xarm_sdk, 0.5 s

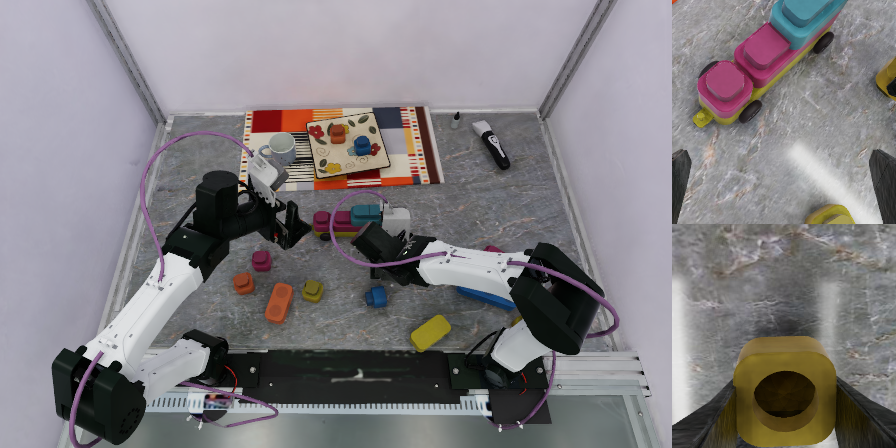R 231 -84 41, 58 1 -81, 1 -100 -1, 41. L 271 121 208, 58 -70 -42, -71 -68 17, 83. Camera -167 8 951, 49 3 -87, 1 -100 -3
right.set_servo_cartesian([231.4, -84.0, 40.8, -179.6, -35.6, 0.4])
right.set_gripper_position(407)
left.set_servo_cartesian([271.1, 121.2, 208.4, 157.3, -63.2, -25.5])
left.set_gripper_position(821)

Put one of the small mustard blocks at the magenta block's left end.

right.set_servo_cartesian([241.9, -19.3, 120.2, -145.5, -16.9, -22.7])
right.set_gripper_position(238)
left.set_servo_cartesian([229.9, 67.3, 297.2, 66.1, -61.5, 55.8])
left.set_gripper_position(820)
